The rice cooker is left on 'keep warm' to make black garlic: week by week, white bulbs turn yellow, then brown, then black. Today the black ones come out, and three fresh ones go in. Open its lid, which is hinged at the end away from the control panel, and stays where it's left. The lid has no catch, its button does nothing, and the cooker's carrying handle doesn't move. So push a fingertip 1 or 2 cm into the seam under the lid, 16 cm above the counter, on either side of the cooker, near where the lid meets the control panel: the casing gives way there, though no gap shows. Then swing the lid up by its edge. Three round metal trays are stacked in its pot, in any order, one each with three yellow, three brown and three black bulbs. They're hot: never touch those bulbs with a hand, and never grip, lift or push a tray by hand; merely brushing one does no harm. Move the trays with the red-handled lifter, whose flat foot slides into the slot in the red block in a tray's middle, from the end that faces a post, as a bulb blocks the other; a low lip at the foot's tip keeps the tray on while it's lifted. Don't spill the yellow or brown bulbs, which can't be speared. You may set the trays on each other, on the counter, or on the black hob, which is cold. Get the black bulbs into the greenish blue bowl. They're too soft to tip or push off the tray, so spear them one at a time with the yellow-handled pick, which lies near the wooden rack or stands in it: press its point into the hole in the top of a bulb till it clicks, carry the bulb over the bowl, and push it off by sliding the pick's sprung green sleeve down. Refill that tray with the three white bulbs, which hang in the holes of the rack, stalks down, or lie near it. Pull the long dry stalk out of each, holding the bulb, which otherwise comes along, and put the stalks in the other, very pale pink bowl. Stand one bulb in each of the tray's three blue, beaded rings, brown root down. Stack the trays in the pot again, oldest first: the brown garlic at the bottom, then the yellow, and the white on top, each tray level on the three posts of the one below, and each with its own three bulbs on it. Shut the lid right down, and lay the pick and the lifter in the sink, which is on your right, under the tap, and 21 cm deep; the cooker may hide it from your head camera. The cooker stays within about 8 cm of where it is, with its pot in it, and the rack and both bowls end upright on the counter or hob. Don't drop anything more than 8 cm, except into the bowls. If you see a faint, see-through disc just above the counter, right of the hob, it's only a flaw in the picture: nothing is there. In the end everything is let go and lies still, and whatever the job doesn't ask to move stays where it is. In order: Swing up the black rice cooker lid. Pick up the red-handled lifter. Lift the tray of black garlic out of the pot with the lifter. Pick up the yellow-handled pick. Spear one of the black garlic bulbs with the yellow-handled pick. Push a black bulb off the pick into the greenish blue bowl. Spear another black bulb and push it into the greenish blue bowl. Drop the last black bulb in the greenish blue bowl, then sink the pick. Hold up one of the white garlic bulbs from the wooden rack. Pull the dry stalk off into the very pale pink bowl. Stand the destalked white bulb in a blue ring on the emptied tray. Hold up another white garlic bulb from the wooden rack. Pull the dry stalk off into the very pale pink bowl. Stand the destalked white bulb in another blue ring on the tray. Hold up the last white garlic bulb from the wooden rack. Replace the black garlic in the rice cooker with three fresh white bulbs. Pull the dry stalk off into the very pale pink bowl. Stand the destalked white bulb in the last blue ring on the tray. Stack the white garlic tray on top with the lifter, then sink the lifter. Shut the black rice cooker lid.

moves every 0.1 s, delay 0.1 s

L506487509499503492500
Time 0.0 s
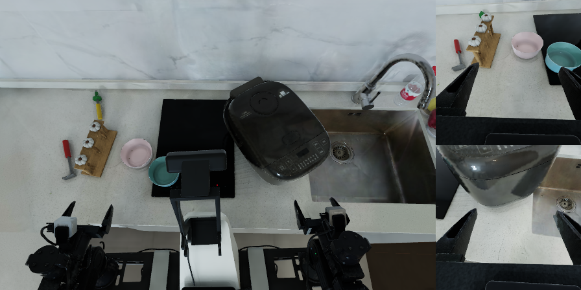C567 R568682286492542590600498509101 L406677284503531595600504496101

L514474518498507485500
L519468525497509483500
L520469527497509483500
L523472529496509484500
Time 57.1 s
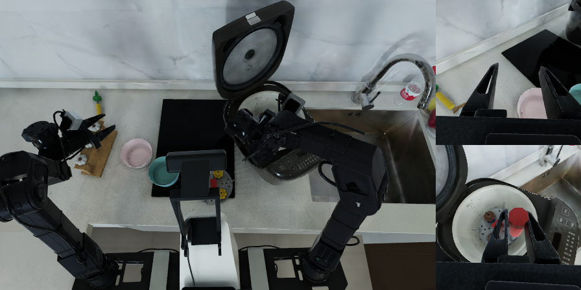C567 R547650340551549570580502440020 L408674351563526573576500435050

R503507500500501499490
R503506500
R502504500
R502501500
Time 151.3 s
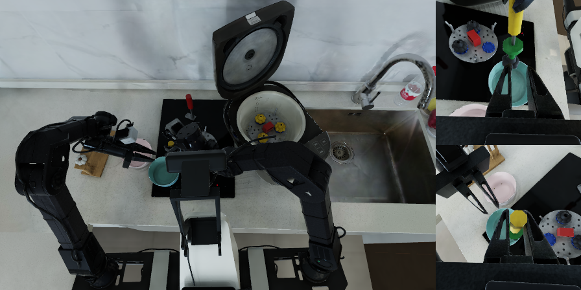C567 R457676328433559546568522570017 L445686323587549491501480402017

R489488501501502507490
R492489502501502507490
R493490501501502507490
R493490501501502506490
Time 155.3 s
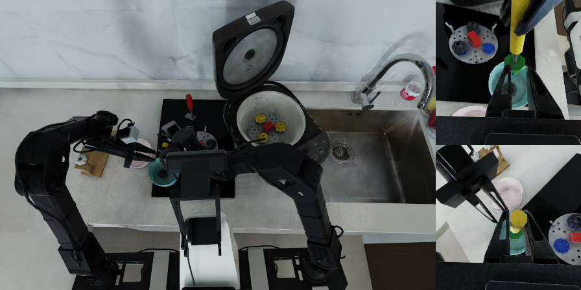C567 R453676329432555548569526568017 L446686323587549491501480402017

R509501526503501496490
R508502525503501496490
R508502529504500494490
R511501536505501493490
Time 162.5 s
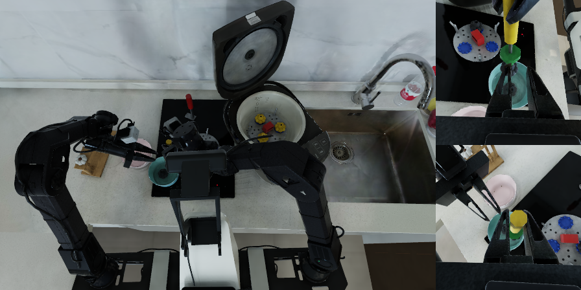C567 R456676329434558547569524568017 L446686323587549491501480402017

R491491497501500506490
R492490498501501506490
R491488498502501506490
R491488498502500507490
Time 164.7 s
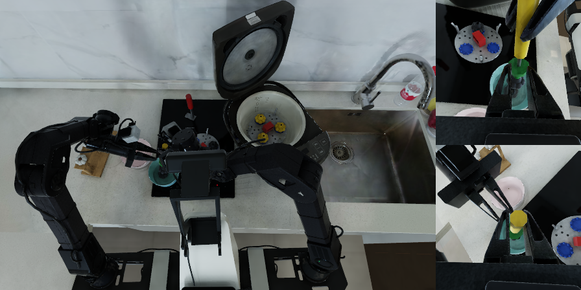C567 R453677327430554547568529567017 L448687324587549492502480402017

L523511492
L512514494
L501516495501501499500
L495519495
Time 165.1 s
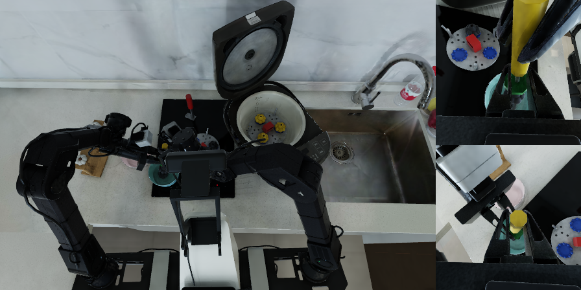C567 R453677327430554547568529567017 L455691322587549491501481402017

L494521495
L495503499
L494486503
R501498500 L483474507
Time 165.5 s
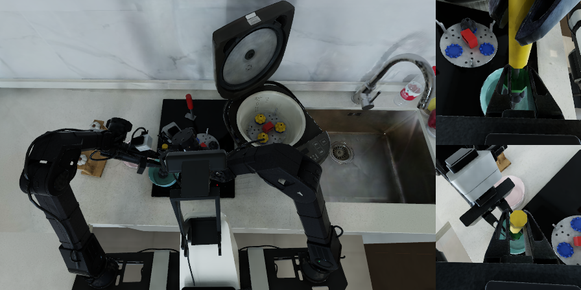C567 R453677326430555547568529567017 L454694321587548490500479402017

L472469509
L478481508
L491493505
hold
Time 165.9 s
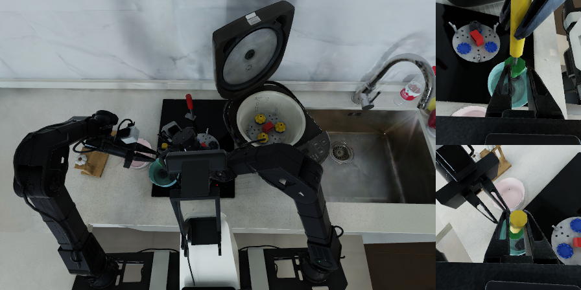C567 R453676327430554547568529567017 L447685323587549491501480402017

hold
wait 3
R512500510502506497490
R524500520503511494490
R529498524503512494490
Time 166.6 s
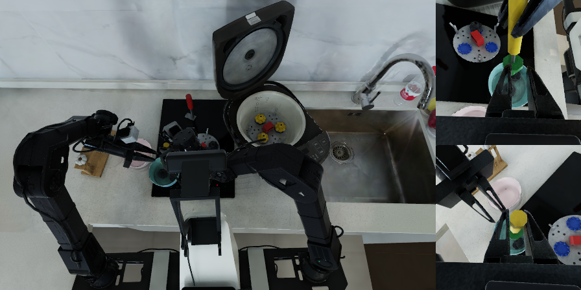C567 R455677328434555551571526565017 L447685323587549491501480402017

R532497526503513495490
R533498526503513494490
R529498522502511495490
R529497522503512495490
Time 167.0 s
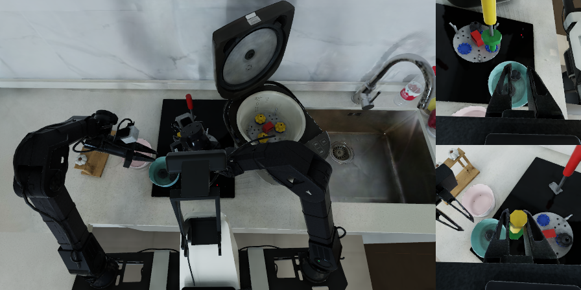C567 R466676338448557563583518553017 L447685323587549491501480402017

R531497524503513495490
R528498522503512495490
R528498522503511495490
R526498520502510495490
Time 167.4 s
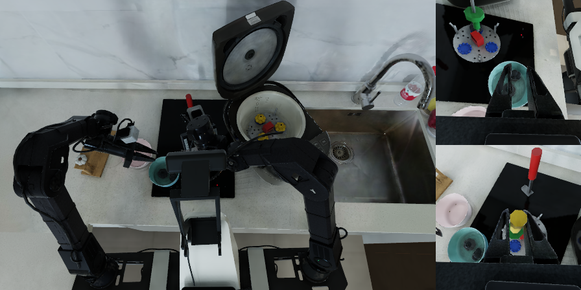C567 R476676346462558573591509540017 L447685323587549491501480402017

R524497520502510496490
R519496516502508497490
R513502512502506498490
R510507508501504499490
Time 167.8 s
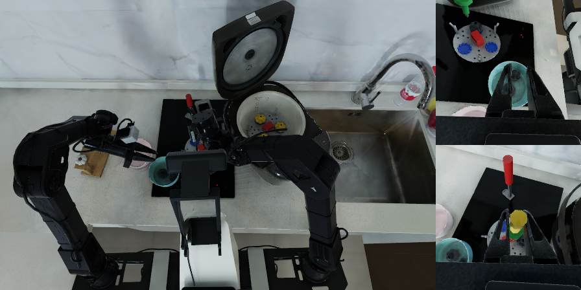C567 R484675352474558578595503530017 L447685323587549491501480402017

R508509506501503499490
R507511505
R506510505500502498490
R506509505
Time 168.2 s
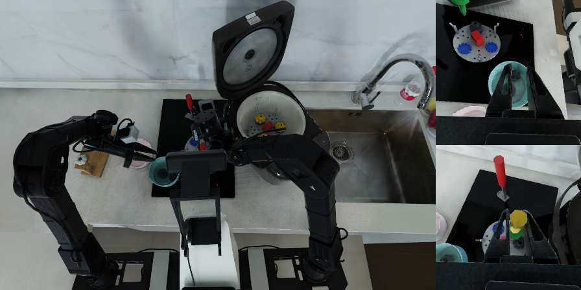C567 R486677354477557579596502527017 L447685323587549491501480402017

R505508504501502498490
R505508504
R504506503
R504504503
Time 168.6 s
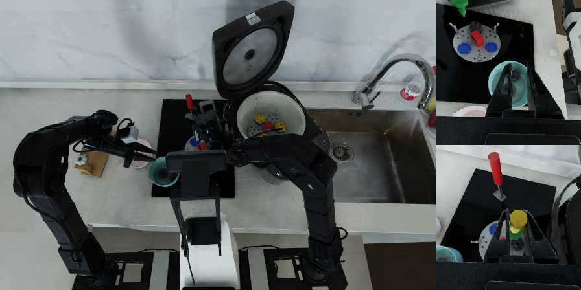C567 R487680354479556580597501525017 L447685323587549491501480402017

R503502503
R502502502
R502501502
R502501502
R502501502
hold
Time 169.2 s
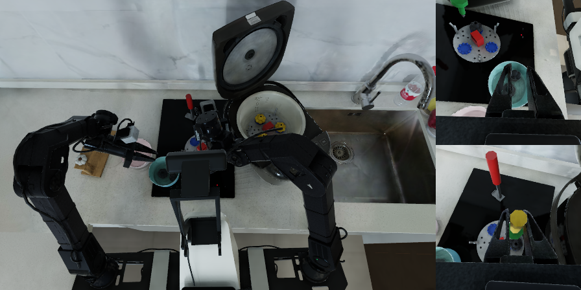C567 R488680355479556580597500525017 L447685323587549491501480402017

hold
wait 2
R502502493
R503504485500500501490
R505506481
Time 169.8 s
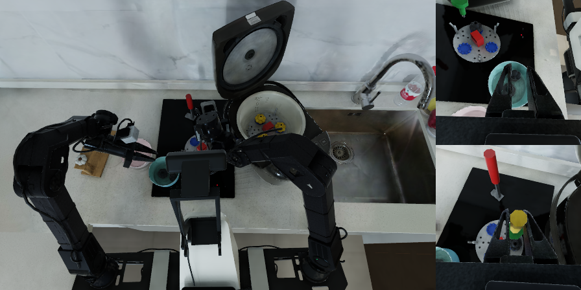C567 R488682354480557580597500524017 L447685323587549491501480402017

R505503481
R504506489
R503509496
R501511499
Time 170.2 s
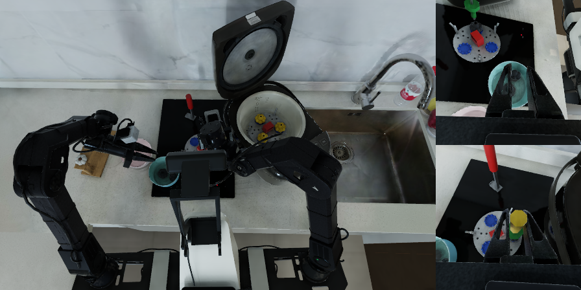C567 R491684349480556580597500525017 L447685323587549491501480402017

R501512500
R500508500
R500506499499500499490
R501506498
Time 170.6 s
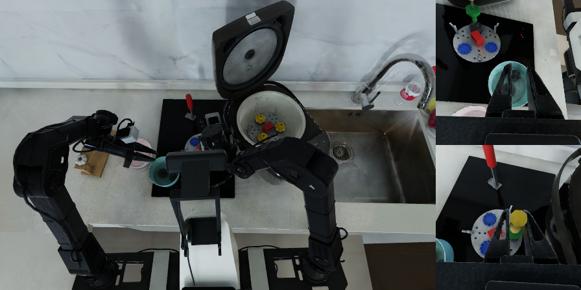C567 R491687349480556580597500524017 L447685323587549491501480402017

R501506498499500499490
R501509497498500498490
R501511497497499498490
R501513497497499497490
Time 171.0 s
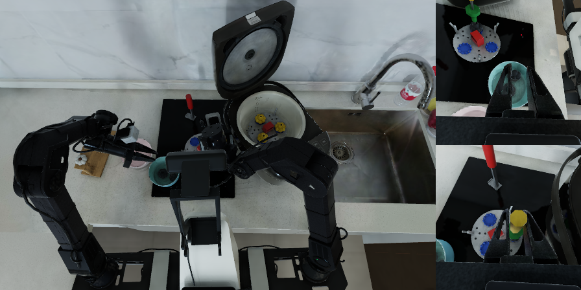C567 R491687349480556580597501524017 L447685323587549491501480402017

R502512497497499497490
R502512497497499498490
R502512497497499498490
R502512497497499497490
R501512496498499497490
R502512496498500497490
R502512496497500497490
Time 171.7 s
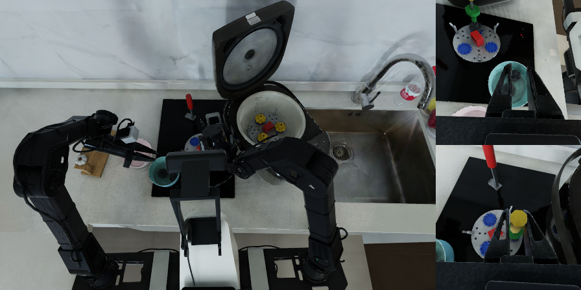C567 R491687349479556580597501524017 L447685323587549491501480402017

R501512496497499497490
R501514495497499496490
R502516494496499496490
R502516494496498496490
R502516494496498496490
R503515494496499496490
R503515495496499496490
R503516494496499496490
R503515494496499496490
R503515494496499496490
R503515494496499496490
R503517494496499495490
R504520493495498495490
R504519492495498495490
R504519493495498495490
R504519493495498495490
R504519493495499495490
R504519493495499495490
R504519493495498495490
R503519492495498495490
R504519493495499495490
R504520492495494494490
R505520491495489494490
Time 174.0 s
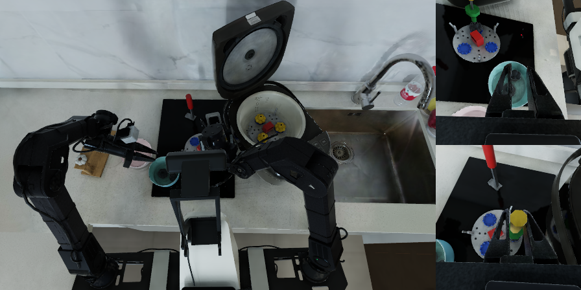C567 R491687349479556580597501525017 L447685323587549491501480402017

R505520491495486495490
R505521491494487495490
R505513494496488497490
R505514494496488497490
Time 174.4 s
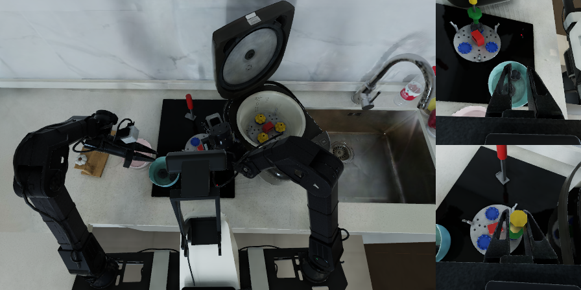C567 R491690348466558574591499542017 L447685323587549491501480402017

R505514494496488497490
R505514493495488497490
R506514494496493496490
R506514494496498496490
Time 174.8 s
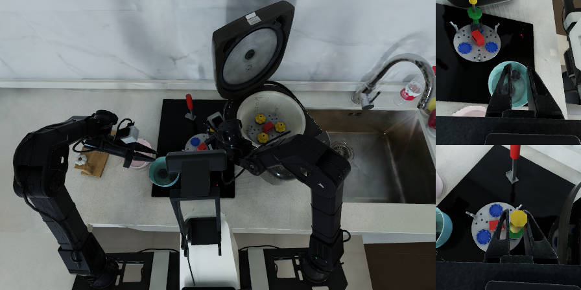C567 R490690348455558568583500556017 L447685323587549491501480402017

R504514493496499496490
R504514493496499496490
R505514493496499496490
R505514493496499496490
R504514493496499496490
R504514493496499496490
R502508494497499497490
R500503494499499499490
R499498495500500500490
R499493497500500502490
R499480499501500502490
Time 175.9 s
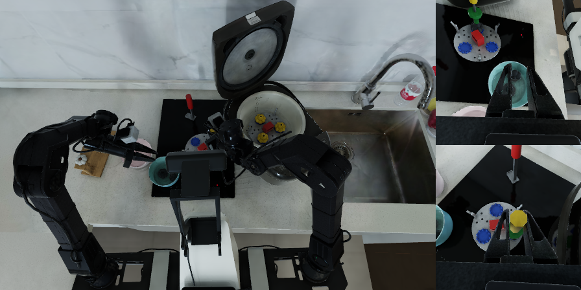C567 R491689348454558568583500556017 L447685323587549491501480402017

R499469500
R486460496501499505490
R474458491500498508490
R466468485498495509490
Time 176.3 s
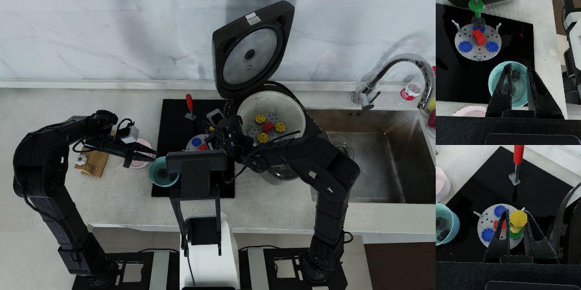C567 R489682346453559566582502557017 L447685323587549491501480402017

R464475484497495509490
R465479484497495508490
R464482483497495508490
R464484482497495508490
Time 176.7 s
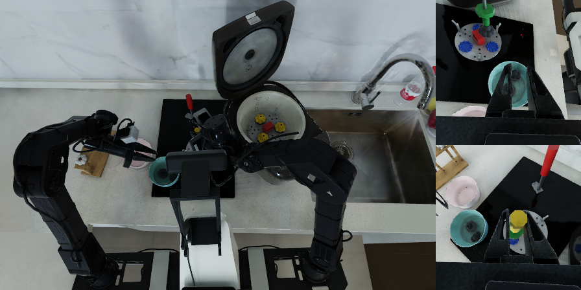C567 R477675339444558560578512561017 L447685323587549491501480402017

R463485482497495507490
R464488483497495507490
R467491485497496507490
R472494487497497506490
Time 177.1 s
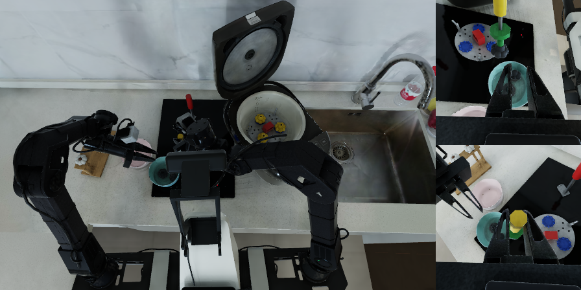C567 R464672332437556553573521565017 L447685323587549491501480402017

R477494489498497505490
R484492492499498504490
R488496495500499504490
R491499497500499504490
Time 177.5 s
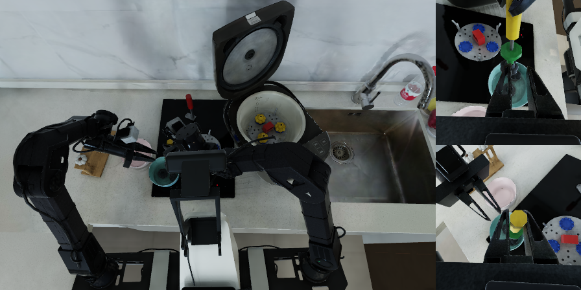C567 R457673329433556549570525566017 L447685323587549491501480402017

R492501497500499503490
R494502496
R494500497499500503490
R494499497499500503490
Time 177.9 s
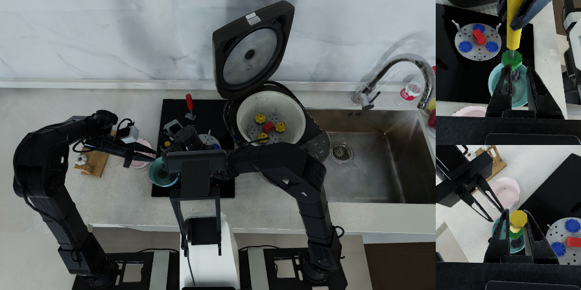C567 R455676328432555548569527567017 L447685323587549491501480402017

R494499497
R494499497
R495497498
R497494498
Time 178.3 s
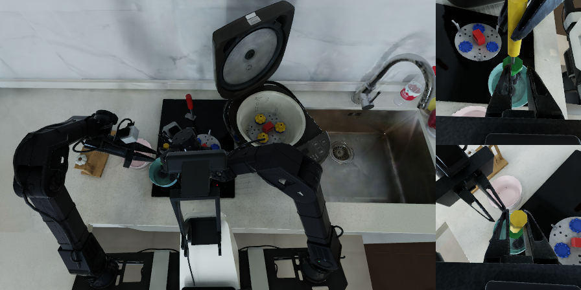C567 R453678327432556548569528567017 L447685323587549491501480402017

R498492499
R498492499
R498492499
R498492499
R498493500
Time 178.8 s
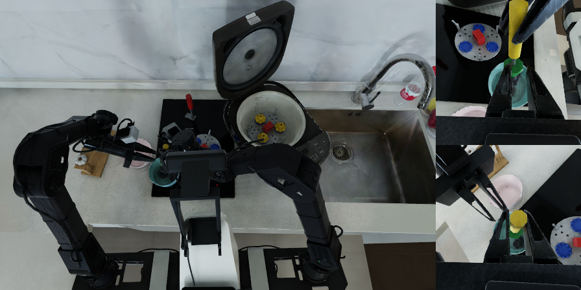C567 R453678327432555547569528567017 L447685323587549491501480402017

R499495500
R500497500
R500498500
hold
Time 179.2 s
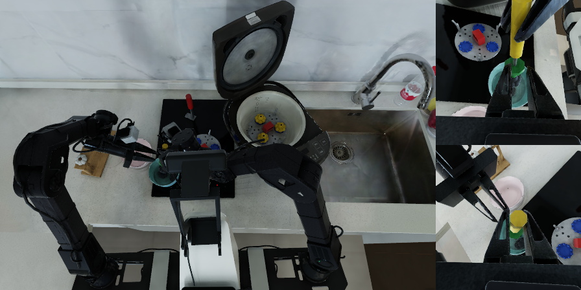C567 R453677327431554548569529567017 L447685323587549491501480402017

hold
hold
L509505498
L519510497
L524513494501502500500
